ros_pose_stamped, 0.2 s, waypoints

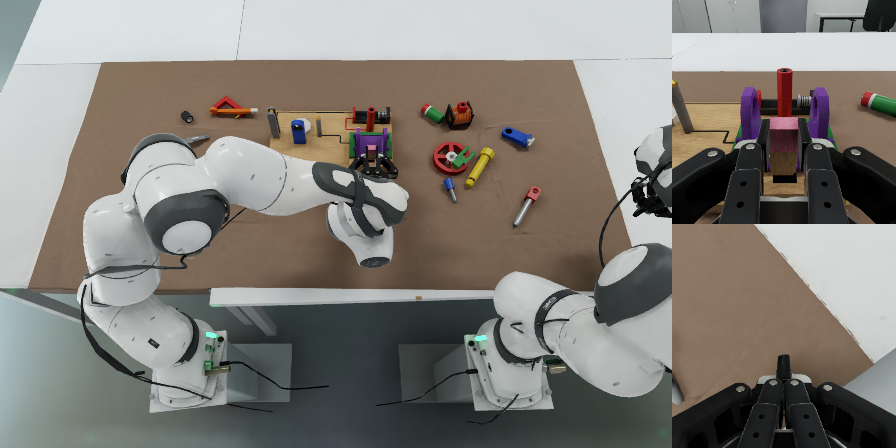R 267 -706 142, 0 1 -100, -70 -72 -1, 0. L 471 -75 108, 98 -2 -17, -2 -100 0, 24. Camera -179 1 1049, 42 2 -91, 0 -100 -2
right_pose: {position: {x: 0.2670, y: -0.7058, z: 0.1423}, orientation: {x: -0.927, y: 0.375, z: 0.000, w: 0.004}}
right_gripper: {position: 0.0001}
left_pose: {position: {x: 0.4712, y: -0.0748, z: 0.1075}, orientation: {x: 0.766, y: -0.010, z: 0.643, w: 0.007}}
left_gripper: {position: 0.0239}

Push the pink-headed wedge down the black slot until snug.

right_pose: {position: {x: 0.2668, y: -0.7057, z: 0.1421}, orientation: {x: -0.927, y: 0.375, z: 0.000, w: 0.003}}
right_gripper: {position: 0.0002}
left_pose: {position: {x: 0.4732, y: -0.0762, z: 0.1060}, orientation: {x: 0.766, y: -0.009, z: 0.642, w: 0.007}}
left_gripper: {position: 0.0000}
